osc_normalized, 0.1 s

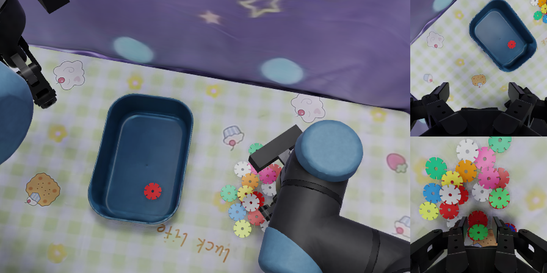R 271 -158 38, 0 0 -100, 67 -74 0, 37. L 326 230 311, -1 1 -100, -68 -73 0, 85. Camera 79 -35 802, 37 5 -93, 13 -99 0

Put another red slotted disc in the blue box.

[-0.001, 0.001, -0.006, 0.000, 0.000, 0.000, 0.13, 0.000, 0.000, 0.000, 0.000, 0.000, 0.000, -1.00]
